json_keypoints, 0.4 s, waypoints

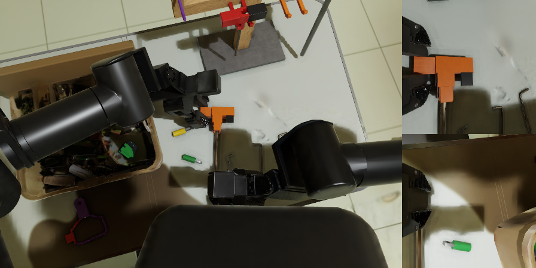R 185 -18 -11, 12 49 -86, 97 -25 -1, 0. L 399 -43 -16, -11 -45 -88, -97 24 0, 26. Camera 156 24 780, 23 -5 -97, -23 -97 0
{"right": {"points": [171.4, -77.7, 92.5, 175.7, -16.0, -10.8, 195.1, -21.0, -11.1]}, "left": {"points": [412.0, 11.4, 89.9, 376.6, -37.5, -16.4, 421.3, -48.4, -16.3]}}

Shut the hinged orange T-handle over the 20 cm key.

{"right": {"points": [171.0, -77.5, 92.5, 175.2, -15.7, -10.8, 194.6, -20.8, -11.1]}, "left": {"points": [411.8, 10.7, 89.9, 387.2, -40.4, -16.3, 406.4, -45.8, -16.3]}}
